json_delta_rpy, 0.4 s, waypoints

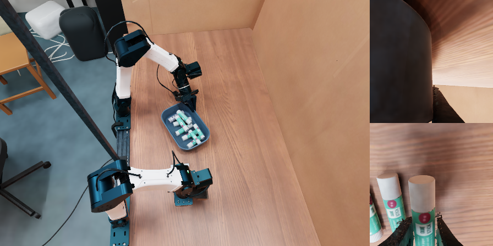R 251 -190 40, -2 0 -100, -3 -100 0, 18. L 342 208 58, 28 -70 -66, 87 47 -13, 4. Camera 242 -423 1034, 5 50 -87, 99 -10 -1

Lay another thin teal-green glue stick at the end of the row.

{"right": {"position": {"x": -3.5, "y": -1.6, "z": -17.4}, "rotation": {"roll": -0.1, "pitch": 0.0, "yaw": 2.0}, "grip": 0.14}, "left": {"position": {"x": -1.9, "y": -1.0, "z": -3.9}, "rotation": {"roll": 0.5, "pitch": 0.6, "yaw": -0.4}, "grip": 0.00}}
